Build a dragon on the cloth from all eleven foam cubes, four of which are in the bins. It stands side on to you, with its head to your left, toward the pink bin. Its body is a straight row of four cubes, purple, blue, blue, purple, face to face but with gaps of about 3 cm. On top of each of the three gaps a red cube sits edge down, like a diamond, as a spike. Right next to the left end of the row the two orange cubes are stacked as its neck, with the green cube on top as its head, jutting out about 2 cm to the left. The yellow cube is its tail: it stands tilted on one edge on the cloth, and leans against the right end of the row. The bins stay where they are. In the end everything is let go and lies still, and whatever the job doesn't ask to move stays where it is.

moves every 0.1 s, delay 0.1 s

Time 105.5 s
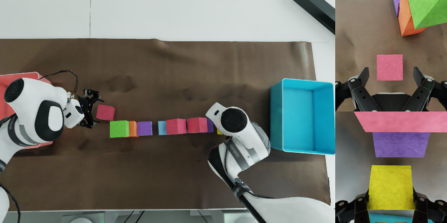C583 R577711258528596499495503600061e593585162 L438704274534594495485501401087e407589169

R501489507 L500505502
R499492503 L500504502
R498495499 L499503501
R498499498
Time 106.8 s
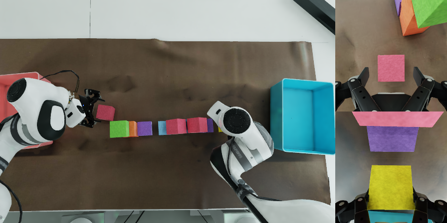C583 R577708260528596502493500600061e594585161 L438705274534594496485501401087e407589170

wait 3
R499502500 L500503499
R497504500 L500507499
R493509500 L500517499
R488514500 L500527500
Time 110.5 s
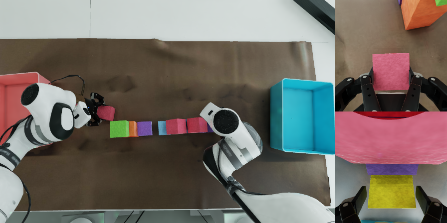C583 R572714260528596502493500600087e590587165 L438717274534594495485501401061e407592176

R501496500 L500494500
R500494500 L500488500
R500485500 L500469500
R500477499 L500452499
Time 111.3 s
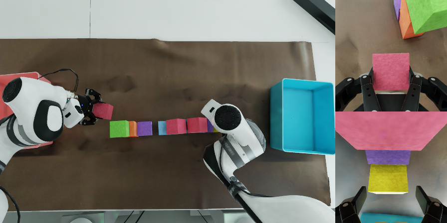C583 R572707261529596501494501600087e592586163 L440698274536593497483503401061e407588167

R520475478501500508500 L494411498498498505490
R527482471500500512500 L495418499498498506490
R533488464500500516500 L508434496498497509490
R536491461500500519500 L519447493498496512490
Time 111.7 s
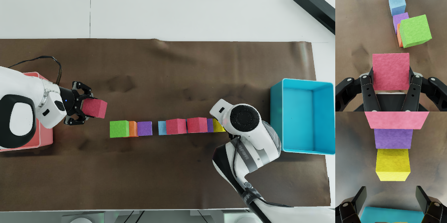C583 R577700259523597500494502600087e598583157 L441670273537593497483504402061e407584157

R534495462502500519500 L541468488499494518490
R531497463502500517500 L558482483500493523490
R524499467503499513500 L568498480501491529490
R517500471503499510500 L571507479502490533490
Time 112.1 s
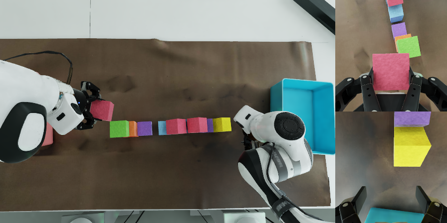C583 R589699251507600497494503600087e608580149 L455659268523597498486501401061e410583154

R510500477503500506500 L568518483502489535490
R506500482503500504500 L566526488502489535490
R502500487503500503500 L561540496501489533490
R501500490503500503500 L558551503501488532490
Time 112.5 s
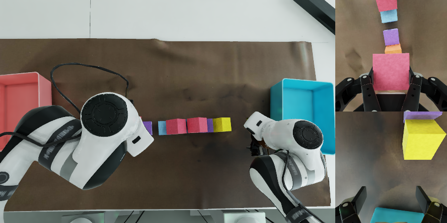C583 R593699246503600497494503600087e612579144 L477663256490600500493500400061e418585157

R500500492503500502500 L546562509501489527490
R500500493503500502500 L537567513502490523490
R500500493503500502500 L522561517502492517490
R500500493503500502500 L510551518503493513490
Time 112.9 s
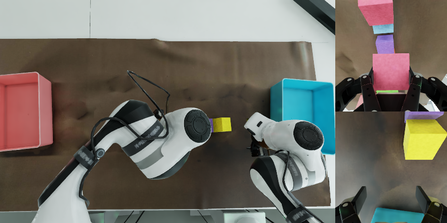C583 R593699246502600497494503600087e613579143 L493682252466594497499497400061e430595172

R500499493503500502500 L501533519504494509490
R501498494 L496519518505495507490
R501498496 L495506516506496506490
R501498498 L495499515506497505490
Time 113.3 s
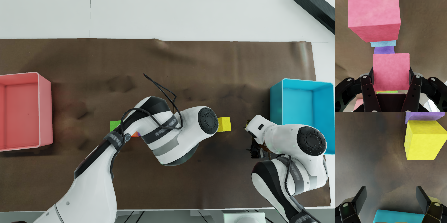C583 R593699244500600500495500600087e615579141 L495695253461592494502494400061e436602179

L496497515506497505490
R501501502 L496497514506497505490
R501502503 L495498514506497505490
R502502503 L495499513506497505490
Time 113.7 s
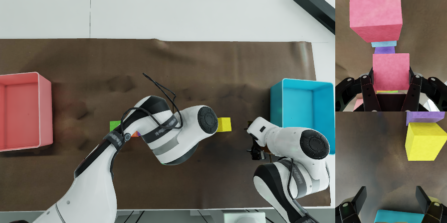C583 R593699244499600500494500600087e616579139 L495694253461592494503495400061e436602180

R502502503 L496500511505498504490
R502502503 L498501508503499503490
R501502502 L500502505
R500502502 L500501502
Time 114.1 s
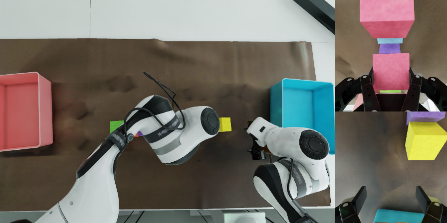C583 R593699244500600500494499600087e616579139 L494694256457590498504500400061e437603180

R500502502
R500502502
R500501503
R500500503
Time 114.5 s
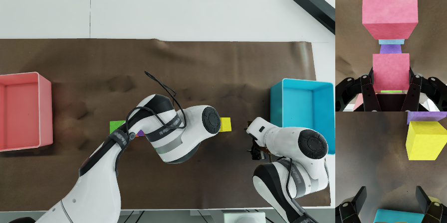C583 R593699244500600500494500600087e615579139 L494694257457590498505500400061e437604181

R500499503
R500498502
R500498502
hold
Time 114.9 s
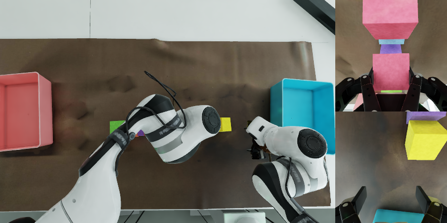C583 R593699244500600500494500600087e615579140 L494694257457590498505500400061e437604181

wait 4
L499502499
L499504499
L499511499
L499518499
L500523499
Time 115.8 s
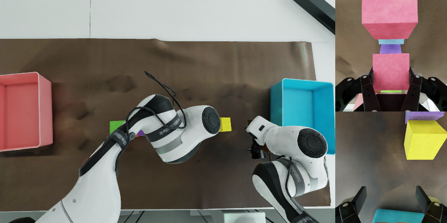C583 R593699245500600501494500600087e615579140 L494695256457590498505500400061e437604181

L501525501
L502523503
L502520505
L502515505
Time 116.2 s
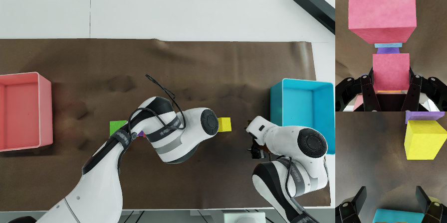C583 R593699244500600500494500600087e615579140 L494699255456590497504499400061e438604181

L503511505
L503509505
L503508505
L503508505
L503508505
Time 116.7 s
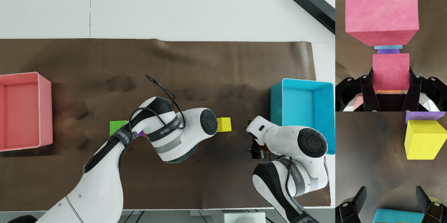C583 R593699244501600500494500600087e615579140 L494700255456590497504499400061e438605181

L502508504
L501506503
L500504502
hold
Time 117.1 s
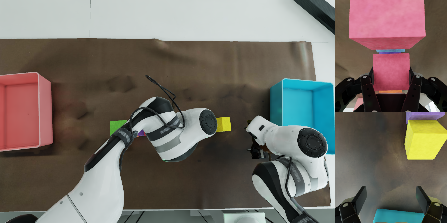C583 R593699244501600500494500600087e615579140 L494702256457590498504500400061e438605182

hold
hold
hold
L500499500500500500526
L500498500500500500526
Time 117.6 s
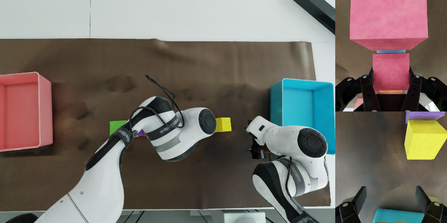C583 R593699244501600500494500600087e615579140 L494703256457590498504500400061e438605182

L500498500500500500526
L500498499500500500522
L500498499500500500508
L500498499
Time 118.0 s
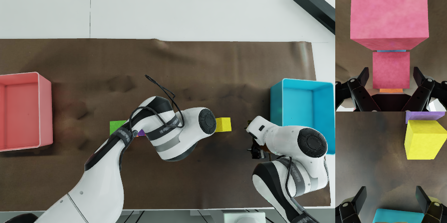C583 R593699244501600500494500600087e615579140 L494703257457590498505500400087e438605182

L500493499
L500488499
L501472496500500499500
L500459492499500498500
L500449478499500492500
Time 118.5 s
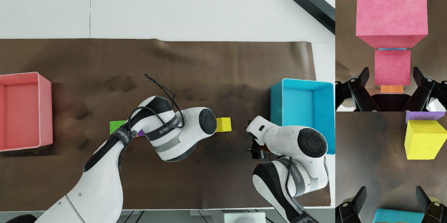C583 R593699244501600500494500600087e615579140 L494700257458591499505501400087e437604181

L500445464498500486500
L499451445498501478500
L496459433498502473500
L491473428499502473500
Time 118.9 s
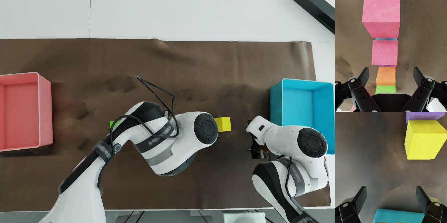C583 R593699244501600500494500600087e615579140 L498685251471596500506502400087e431595172

L486483427500501476500
L485500438501501482500
L488513450501501487500
L492518467500501492500
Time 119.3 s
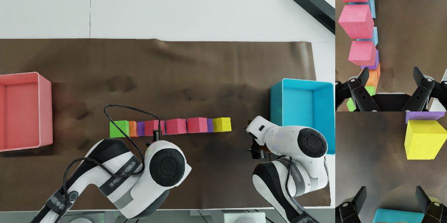C583 R593699244501600500494500600087e615579140 L497679233493600501506501400087e420584151

L496519480499501494500
L500512490498501495500
L503505494497501495500
L504500495497501496500
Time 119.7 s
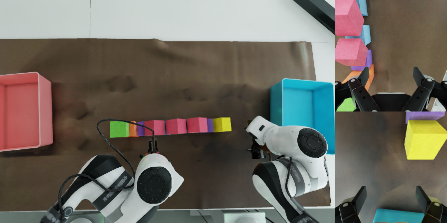C583 R593699244501600500494500600087e615579140 L495685227496600503506503400087e418582144

L504497496497501496500
L504497496497501496500
L504497496497501496500
L503497497498501497500
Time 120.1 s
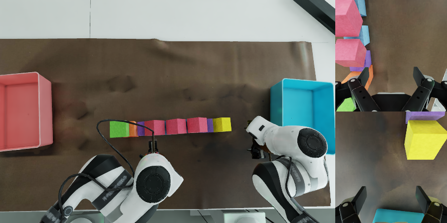C583 R593699244501600500494500600087e615579140 L495685227497600501506502400087e418582144

L502497498
L501497499
L501497499
hold
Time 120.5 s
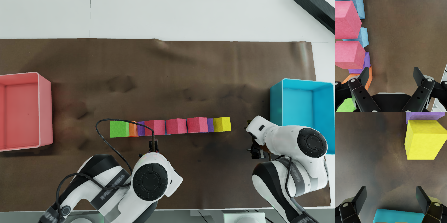C583 R593699244501600500494500600087e615579140 L496685226499600500505500400087e417582144

hold
hold
hold
hold
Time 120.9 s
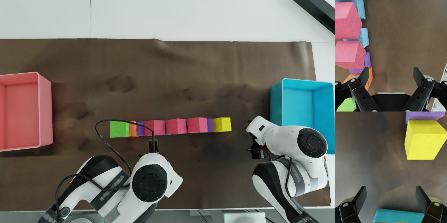C583 R593699244501600500494500600087e615579140 L496684226499600500505500400087e417582143

hold
hold
hold
hold
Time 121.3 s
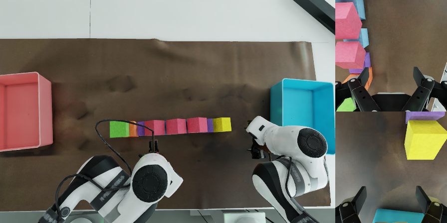C583 R593699244501600500494500600087e615579140 L496684226499600500505500400087e417582143

hold
hold
hold
hold
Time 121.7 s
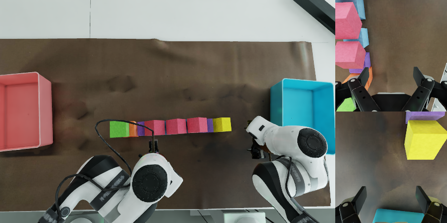C583 R593699244501600500494500600087e615579140 L496684226499600500505500400087e417582143

hold
hold
hold
hold
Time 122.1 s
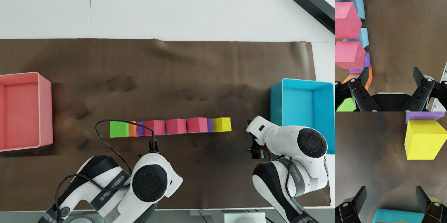C583 R593699244501600500494500600087e615579140 L496684226499600500505500400087e417582143

done
